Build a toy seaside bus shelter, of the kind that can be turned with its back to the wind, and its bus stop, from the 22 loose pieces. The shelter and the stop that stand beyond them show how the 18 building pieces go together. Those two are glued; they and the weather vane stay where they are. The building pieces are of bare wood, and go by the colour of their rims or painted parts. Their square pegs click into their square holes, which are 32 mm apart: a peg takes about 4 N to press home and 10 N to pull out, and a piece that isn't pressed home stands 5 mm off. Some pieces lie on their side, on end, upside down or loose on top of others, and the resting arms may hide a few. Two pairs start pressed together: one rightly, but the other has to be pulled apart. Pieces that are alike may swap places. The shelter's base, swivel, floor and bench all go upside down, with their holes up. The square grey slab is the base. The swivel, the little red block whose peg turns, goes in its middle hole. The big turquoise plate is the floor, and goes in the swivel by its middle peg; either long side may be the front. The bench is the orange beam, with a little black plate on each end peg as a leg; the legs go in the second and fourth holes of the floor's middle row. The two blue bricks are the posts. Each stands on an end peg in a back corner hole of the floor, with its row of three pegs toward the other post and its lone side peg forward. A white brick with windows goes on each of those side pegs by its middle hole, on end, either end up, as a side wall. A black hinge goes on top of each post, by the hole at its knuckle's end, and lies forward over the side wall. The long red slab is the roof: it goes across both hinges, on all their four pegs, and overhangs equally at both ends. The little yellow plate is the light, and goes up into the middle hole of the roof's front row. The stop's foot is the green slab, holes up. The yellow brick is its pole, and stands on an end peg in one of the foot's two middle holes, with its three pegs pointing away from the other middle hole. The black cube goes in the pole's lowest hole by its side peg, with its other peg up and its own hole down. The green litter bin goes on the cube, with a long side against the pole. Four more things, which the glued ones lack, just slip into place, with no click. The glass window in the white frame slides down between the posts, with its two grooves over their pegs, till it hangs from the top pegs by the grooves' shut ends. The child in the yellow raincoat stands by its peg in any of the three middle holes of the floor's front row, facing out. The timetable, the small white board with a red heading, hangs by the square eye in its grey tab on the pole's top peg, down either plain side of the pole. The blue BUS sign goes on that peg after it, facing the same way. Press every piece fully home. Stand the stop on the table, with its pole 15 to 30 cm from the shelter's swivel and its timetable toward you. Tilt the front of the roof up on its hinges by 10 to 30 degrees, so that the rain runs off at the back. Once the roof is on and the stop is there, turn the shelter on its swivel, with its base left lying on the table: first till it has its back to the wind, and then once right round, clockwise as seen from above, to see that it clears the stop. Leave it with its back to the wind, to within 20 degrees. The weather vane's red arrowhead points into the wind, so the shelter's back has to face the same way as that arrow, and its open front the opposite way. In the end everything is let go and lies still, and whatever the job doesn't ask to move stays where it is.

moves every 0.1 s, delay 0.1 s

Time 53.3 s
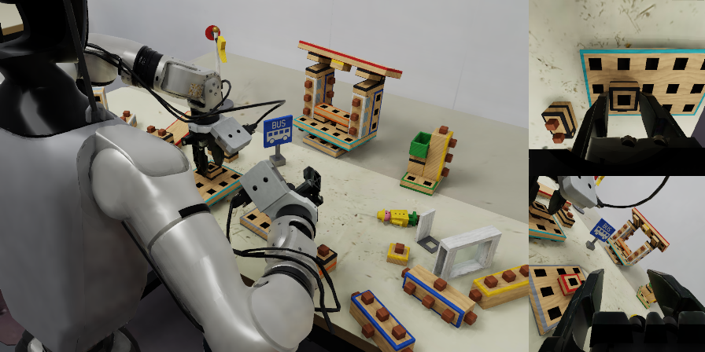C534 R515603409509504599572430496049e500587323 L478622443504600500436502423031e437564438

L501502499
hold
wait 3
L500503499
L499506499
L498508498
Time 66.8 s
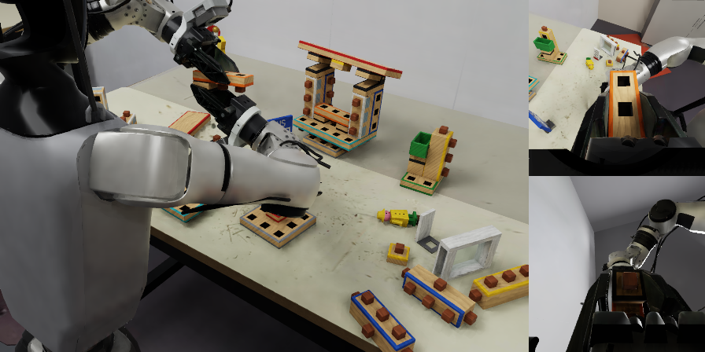C534 R475577440424458549454481413031e510581376 L491572433574545450456477413031e418559440

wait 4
R500500500500500500514
R499500500500500500511
R499500500500500500508
hold
hold
hold
R508505494
R516510489
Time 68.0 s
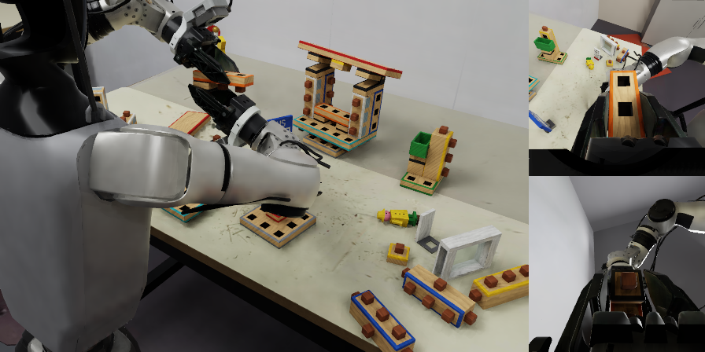C534 R475577440424458549455481413040e510581376 L491572433575545451456477413031e418559440

R524516485494501506500
R529518485488502511500
R525517486479502519500
R520515488473502525500
R517516491466503531500
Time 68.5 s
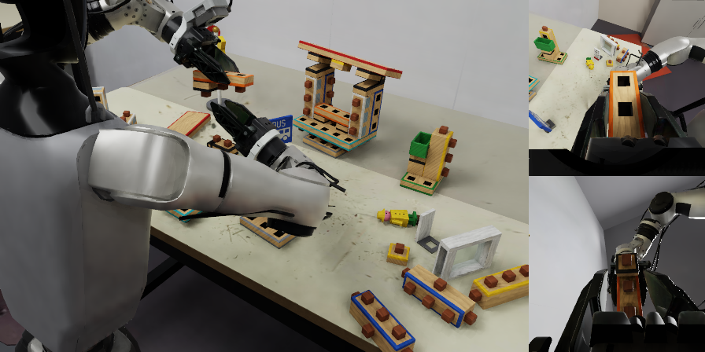C534 R485584434431456558456461419040e513583368 L491572433575545451456477413031e418559440

R515517492462503534500
R514519492460503536500 L508510504504494500490
R513520491460503537500 L515520509508489499490
R513521491459503538507 L522533513514478497490
R513521490459504538507 L526540516518470494490
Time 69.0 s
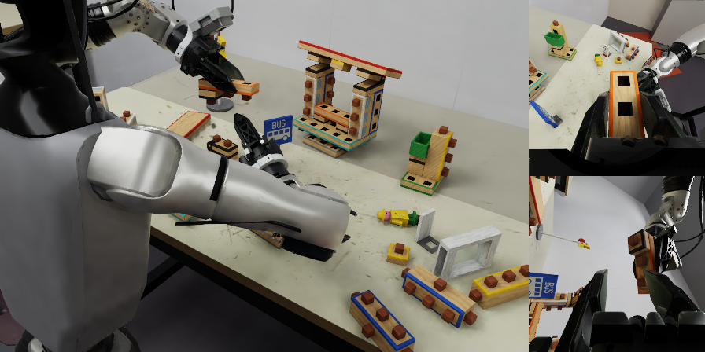C534 R493591430457469584485410459042e516580355 L494578436579548462466483408031e418562440

R513521490460504538506 L518539512516464492490
R512521490460504539500e501487478 L509531511514461490490
R512521489460504539500e500487481 L489526509509456491490
R512519488461504539500 L475524507505453492490
R511517489462504537500 L458525504500453496490
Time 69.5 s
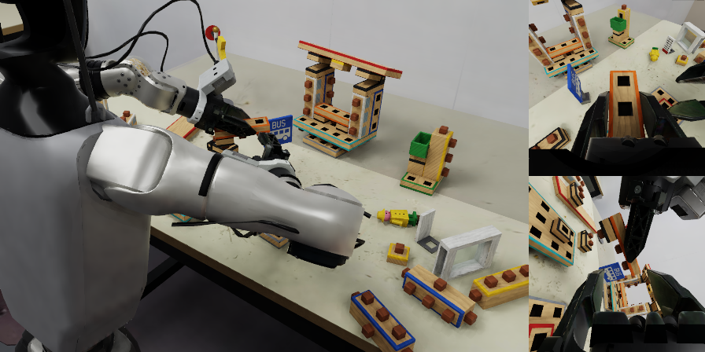C534 R499600426472507596537409517048e518573346 L496598441586545523524502403031e415579437

R511517489463505536500 L450524502497455498490
R510518489467505533500 L452524500496464501490
R509517489471504529500 L459524497497472502490
R509514491477504522500 L474522497499484501490
R511511492482504516500 L486521496500492500490
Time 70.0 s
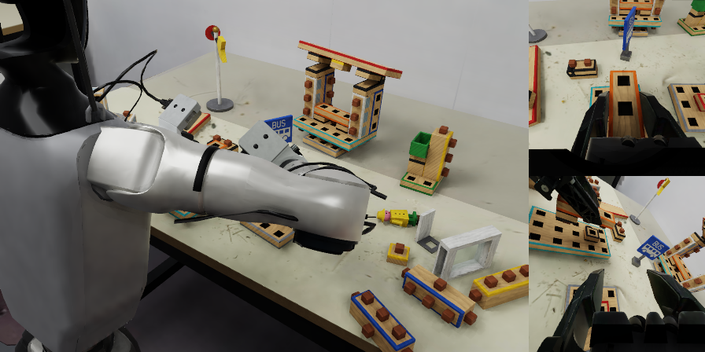C534 R503606422466538586572452550048e518567344 L477612442559549564574499433031e409594428

R507508494489503510500 L496511497
R506506496494503505500 L500505496
R504504497498502501500 L501502496
R504503498 L500501496
R504502498 L500501495
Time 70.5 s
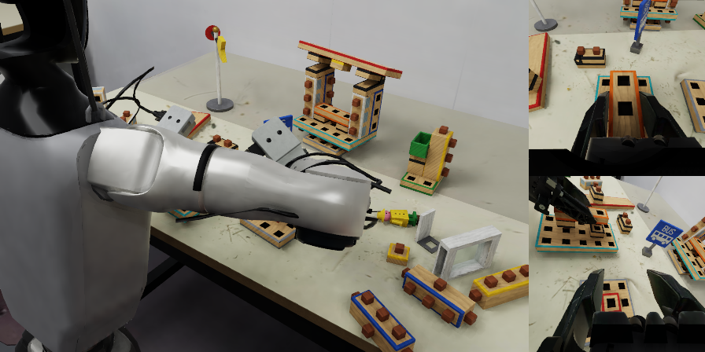C534 R504608421463544582578467553048e518566344 L474615442555548568578499438031e407597425

R504502498 L500501496
R502502498 L500501497
R501502498
R501501499
hold
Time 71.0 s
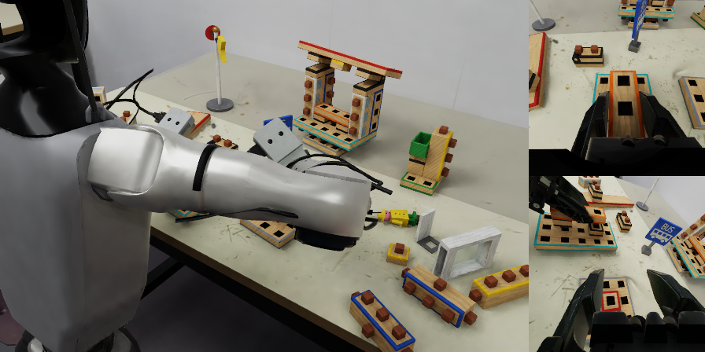C534 R505608420464544582578467553048e518566344 L474616441556548568578499437031e407597425

hold
L502501500499501501490
L504502501497502501490
L503503501497501502490
L501503501
L500502501
L500502502
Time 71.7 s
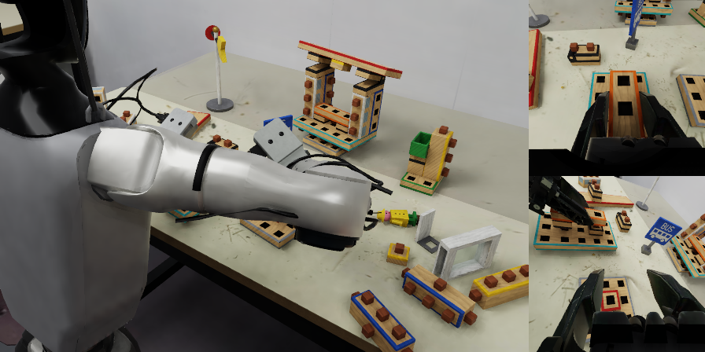C534 R505608420464544582578467552048e518566344 L475617440556551565576498435031e407597425

L500502502
L500502501
L500502501
L500503501e498505495
L500503501e498505494
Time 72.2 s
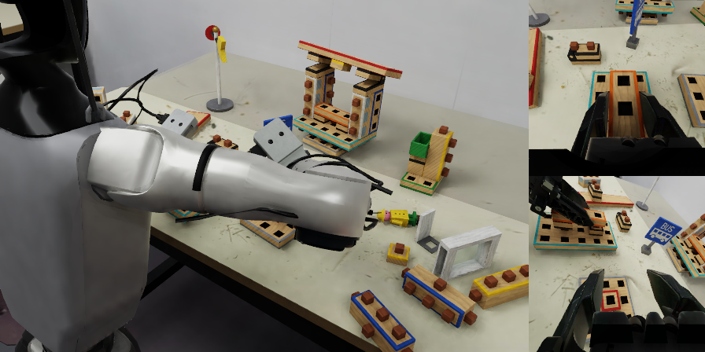C534 R505608420464545582578467552048e518566344 L475617441556551566577498436031e407597425

L500504501
L500503501
L500502502
hold
hold
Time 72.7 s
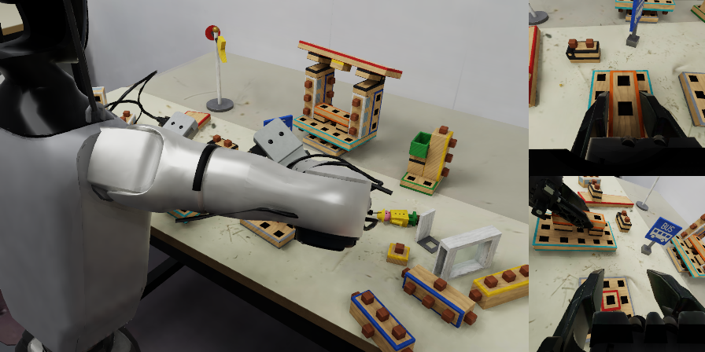C534 R505608420464545582578467552048e518566344 L475618441556551565577499436031e407599424

hold
hold
L499503500
L499506500
L499507499
L499510498
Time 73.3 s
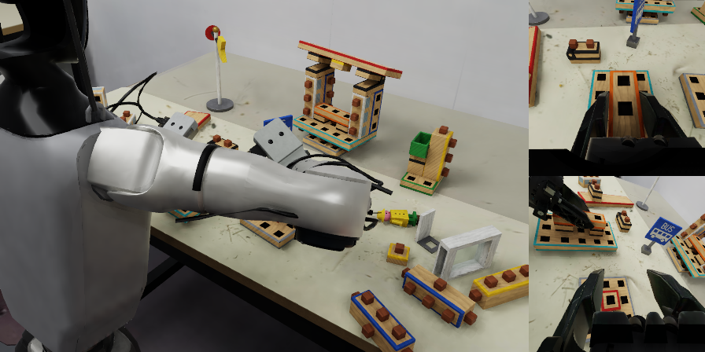C534 R505608420464545582578467552048e518566344 L475618441556550566577498436031e407599423

L498512497500501502490
L498513497
L497512496499501503490
L497511496499501503490
L497510496498501503490
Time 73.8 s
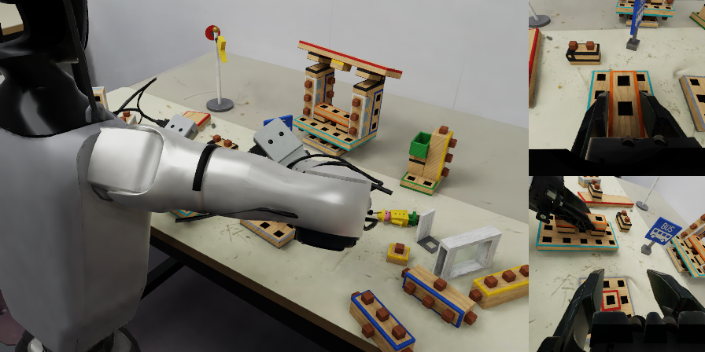C534 R505608420464545582578467552048e518566344 L476619441557547567577497436031e407600422

L497510496498501504490
L497511496498501504490
L497510496498501504490
L497510496498501504490
L497510496498501504490
L497510496498501504490
L497510496498501504490
L497510496498501504490
L497510496498501504490
L497510496498501504490
L497512495497501506490
L496513495496501508490
L496513495496501508490
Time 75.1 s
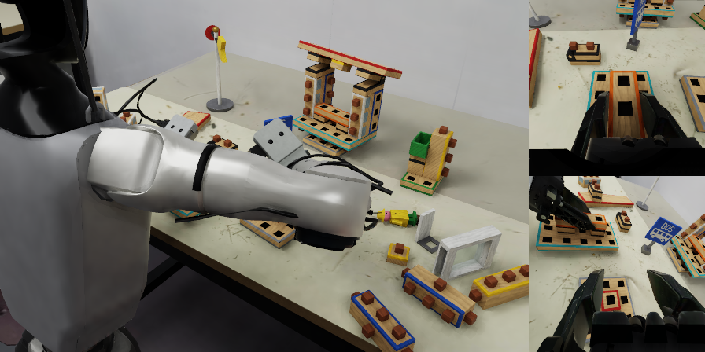C534 R505608420464545582578467552048e518566344 L476619441557547568577498437031e407600422

L496513495497502506490
L496512495497502505490
L496512495497501505490
L496511495497501505490
L496511495497501505490
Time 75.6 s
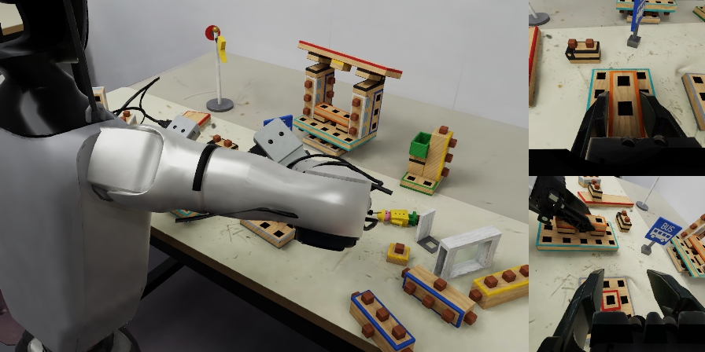C534 R505608420464545582578467552048e518566344 L476620441556549567577499436031e407599423

L496511495497501504490
L496511495497501504490
L496511495497501504490
L496510496498501504490
L496510496498501504490
L496510495498501504490
L496510496498501504490
L496510496498501504490
L496510496498501504490
L496509496498501504490
L496509496498501504490
L496510496498501504490
L498505498499501502490
L500500500500500500490
R500503493501507504500 L505490499500502499490
R501505486502514508500 L509479498500504499490
R500508475504524514500 L525473495500512495490
R499510470506531518500 L538468494501517491490
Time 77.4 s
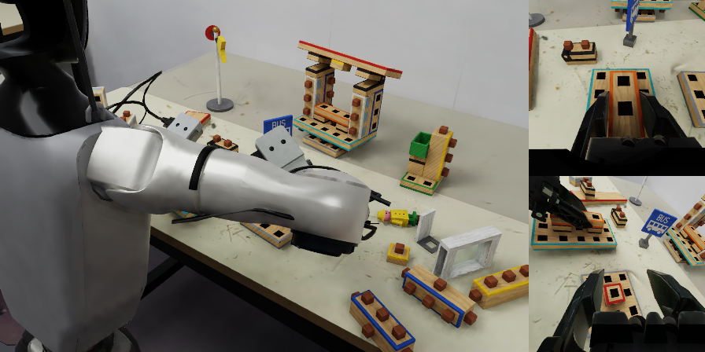C534 R506609418470543585584470545048e517566342 L477619440556551565575500434031e409599424

R498512464507536521500 L546474491501523490490
R499511462508539523500 L548479488501525490490
R499511462508538522500 L547481486501527490490e519493508
R498511463508536521500 L546481484502528490490
R497510468506530518500 L541481483503528491490
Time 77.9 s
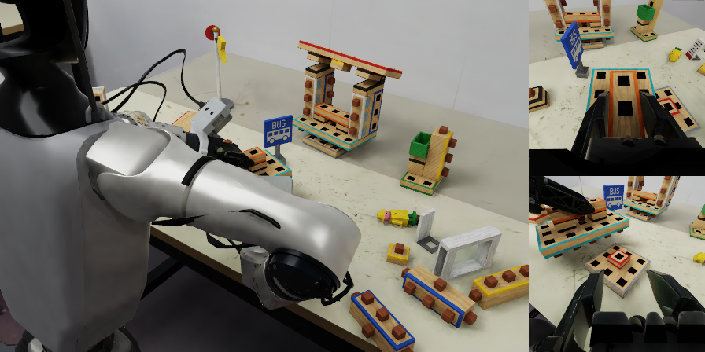C534 R508617400516532594599499484048e513570332 L497610434583542537544492411031e418594429

R497509471505526516500 L538479484504528492490
R497506477504520512500e488516487 L533483480504529494490
R495506481503515510500e488513488 L529484479505529494490
R497501490502508505500 L523486479505529495490
R495499498502502503500 L520487479505530496490
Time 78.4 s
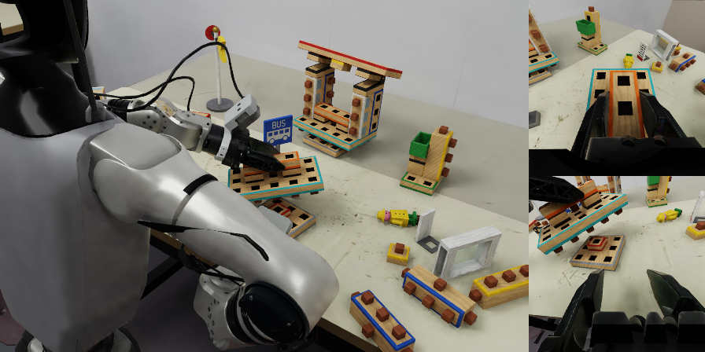C534 R509620389543532585585519450048e509578327 L511606425593536498500493400031e426589433

R494500498 L514489481505529498490
R493501498 L510491482505529499490
R493501498 L503494484506529501490
R493502498 L500495486506529502490
R493502498 L495499490506528504490
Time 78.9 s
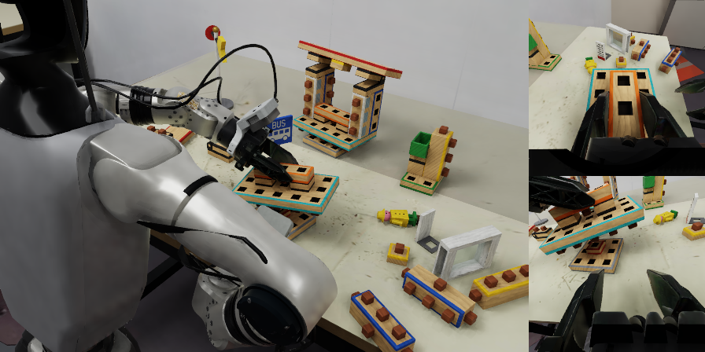C534 R509620389545531584584520449048e508578327 L515606417584538462460496408031e433584434

R495501499 L492503492506527505490
R497501499 L493509497505519503490
L497512500504512501490
L501505502503506498490
L503497503502503498490
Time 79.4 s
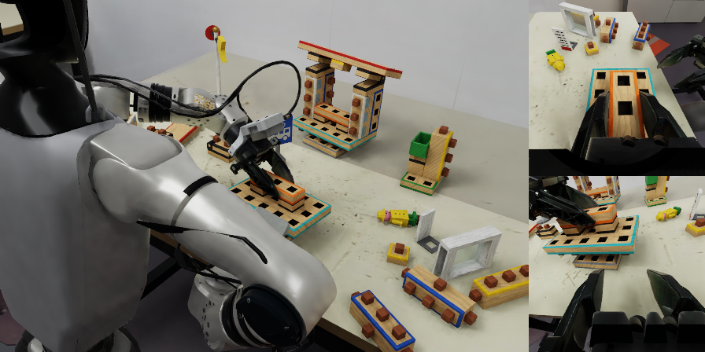C534 R507620389543532585584521450048e508578327 L511612413562548438431496428031e440581433

L502496503
L502496503
L502496503
L502496503
L502496503
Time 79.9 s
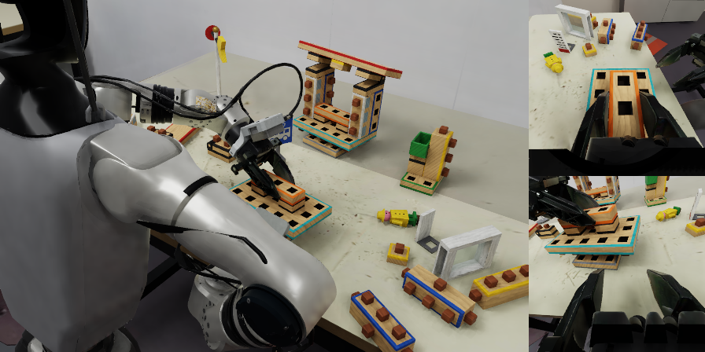C534 R507620389543532585584521450048e508578327 L512612413561548437430497429031e441581432

L502496502
L502496501
L502496500
L502496499
L501497499
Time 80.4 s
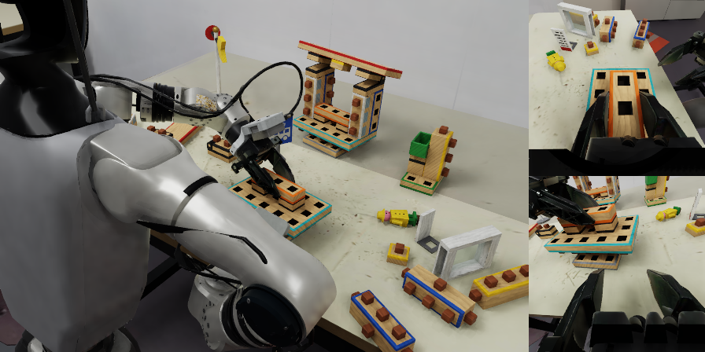C534 R507620389543532585584521450048e508578327 L512612414561549438430497429031e441580432

L501497499
L501498499
L501498499
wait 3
L500500500500499500490
L500501501501499500490
L500502501
L499504501
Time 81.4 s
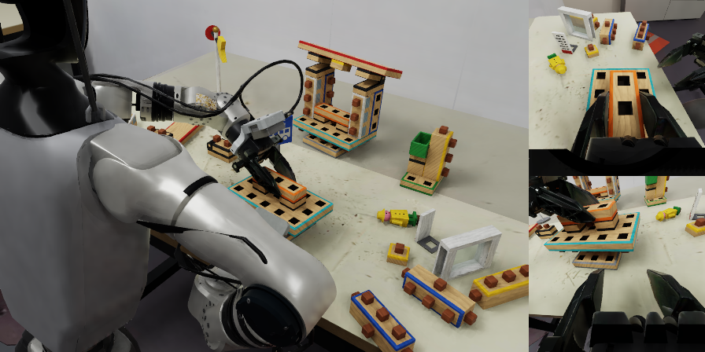C534 R507620389543532585584521450048e508578327 L512611413562548438430499429031e441580432

L499504501
L499505501
L499506501
L499506501
L498507500
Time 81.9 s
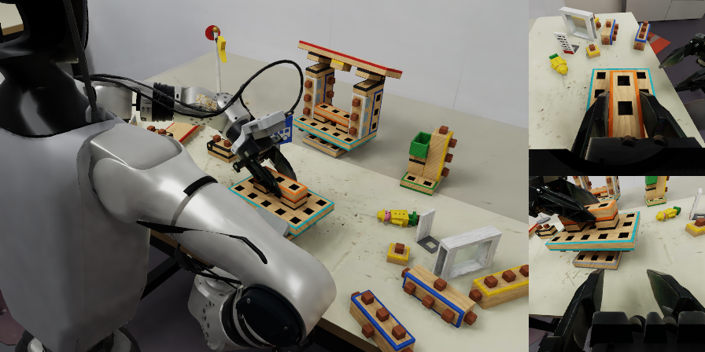C534 R507620389543532585584521450048e508578327 L512611414563548438430499428031e441580432

L498508500
L498508500
L498508501
L497508501
L497507500
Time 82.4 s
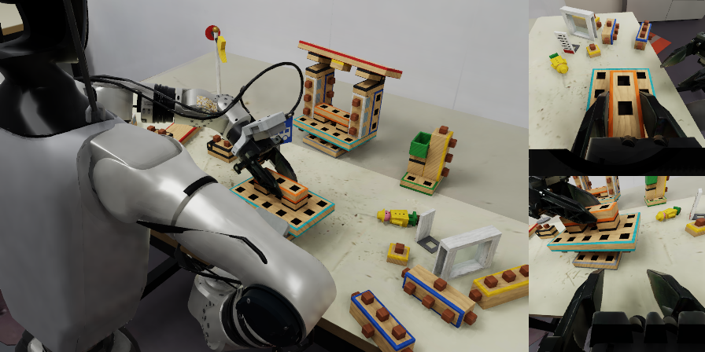C534 R507620389543532585584521450048e508578327 L513611414563548439430499428031e441580432

L497506500
L497506500
L497506500
L498506501
L498505501
L498505501
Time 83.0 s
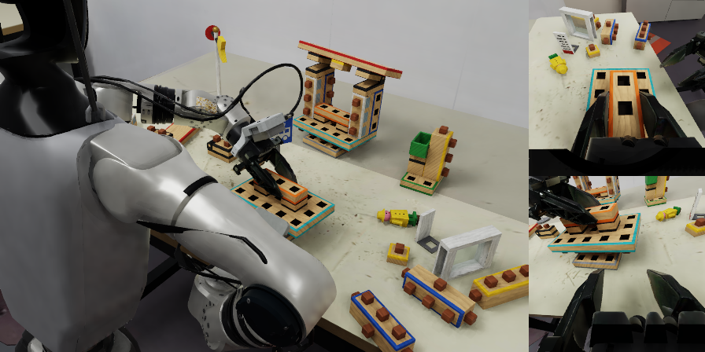C534 R507620389543532585584521450048e508578327 L513612413563547438430500429031e441581432

L498505501
L498505501
L498504501
L498504501
L498504500
L498504501
L498504501
L499504501
L499504501
L499503501
L499503500
L499503500
L499503500
L498502500
L498500500
L498501501
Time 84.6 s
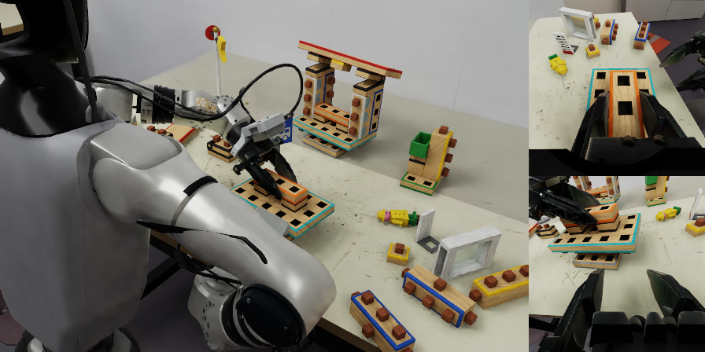C534 R507620389543532585584521450048e508578327 L512612413563548438430500429031e441581432

L498501502
L498501502
L497501503
L497501503
L497501502
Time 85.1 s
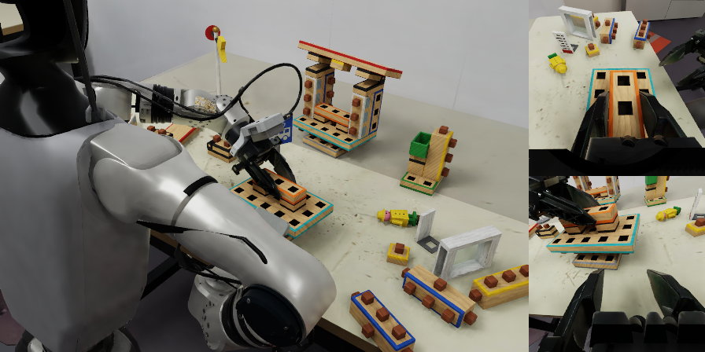C534 R507620389543532585584521450048e508578327 L512612414562548439430500429031e440581432

L497501502
L501494500
L502494500
L502495500
L503496499
L503497499
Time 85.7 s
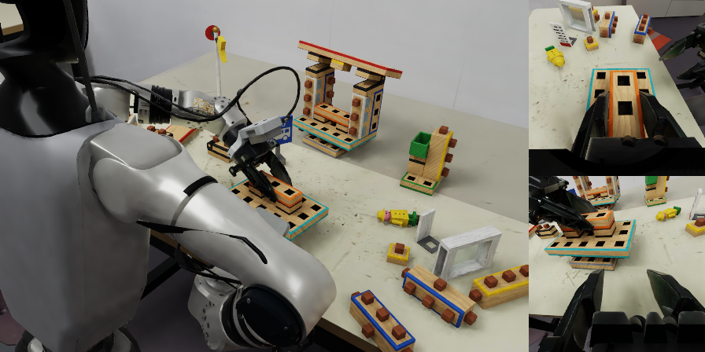C534 R507620389543532585584521450048e508578327 L511614414562550439430498428031e440581433

L503498499
L503497499
L503497499
L502497499
L502497499
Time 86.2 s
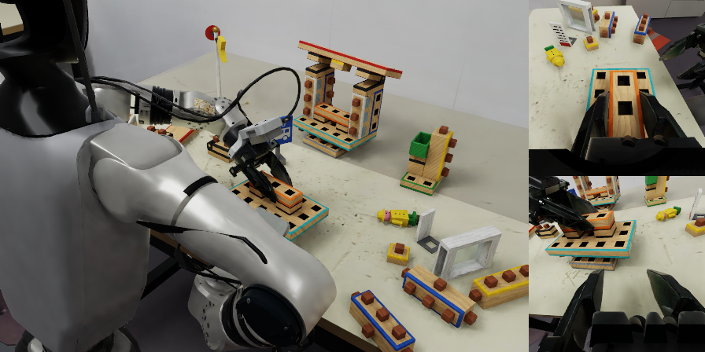C534 R507620389543532585584521450048e508578327 L511614414561550439430498428031e440581432

L502497499
L502497499
L502498499
L501498499
hold
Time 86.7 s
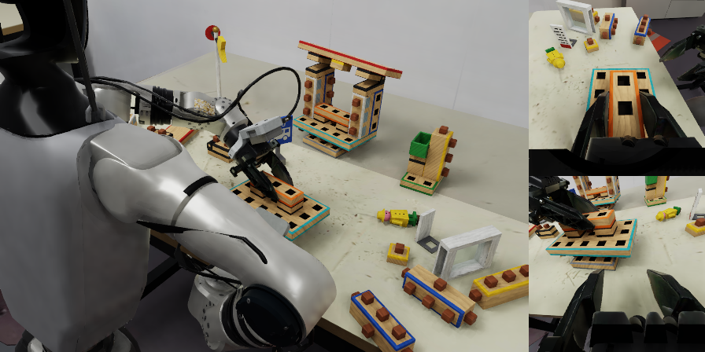C534 R507620389543532585584521450048e508578327 L511614414562549439430499428031e440581432

hold
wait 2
L500502500
L499505500
L499508500
L498509500500499499490
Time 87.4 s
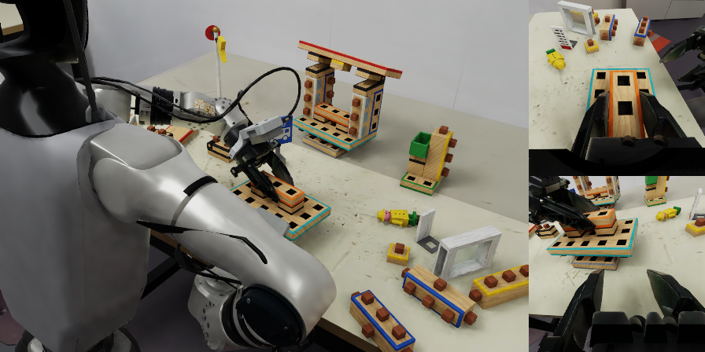C534 R507620389543532585584521450048e508578327 L511613414562548439430499428031e440581432

L498508500
L498506500
L499505500
L499505500
L499505500
L498505500
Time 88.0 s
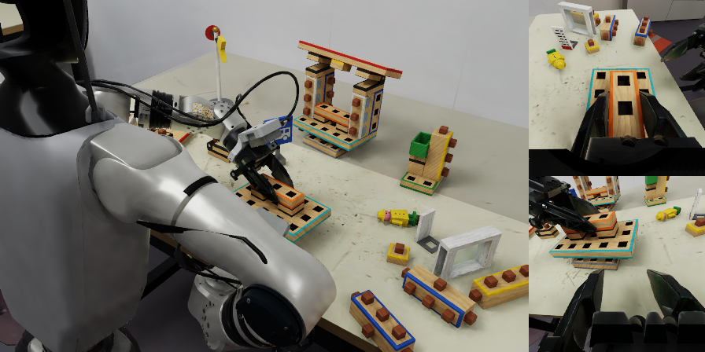C534 R507620389543532585584521450048e508578327 L511614414564547439431500428031e440582432

L498505500
L498505500
L499505500
L499505500
L498505500
L498505501
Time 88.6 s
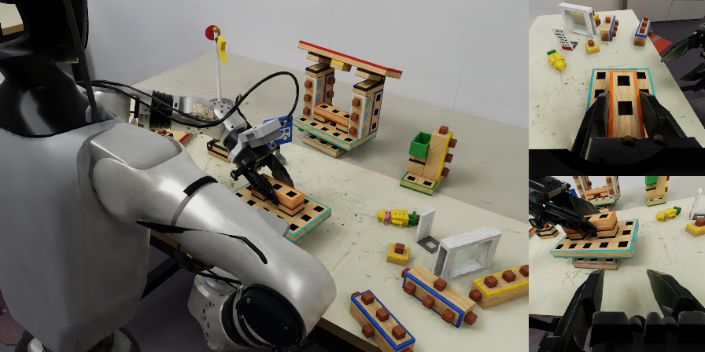C534 R507620389543532585584521450048e508578327 L511614414564547439430501428031e440582432

L498505500
L499502500
L500500499500500500490
L500500499500500500514
L500500499500500500514
L500500499500500500511
L501497499
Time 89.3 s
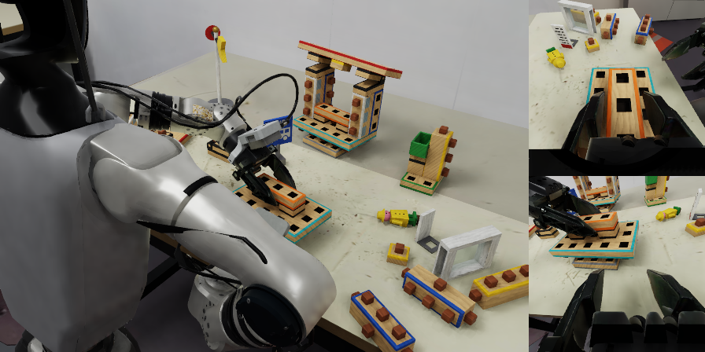C534 R507620389543532585584521450048e508578327 L511615414564547439431500427043e439583432

L500497500
L500497500
L500497500
R506491509503501496500 L494492507
R511483518505502492500 L487487514
R522469531508506486500 L483482522498499499500
R529461538510509483500 L484479523495499499500
